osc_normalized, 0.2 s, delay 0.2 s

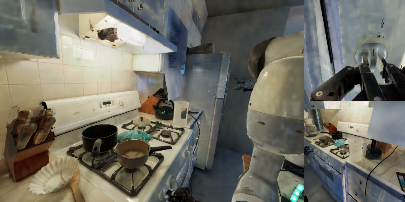R 405 281 -58, 95 -20 -26, 27 2 96, 21. Camera 271 677 413, 53 -83 -20, -84 -55 6

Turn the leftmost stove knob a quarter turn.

[-0.092, 0.021, 0.052, 0.002, 0.004, -0.003, -0.02]
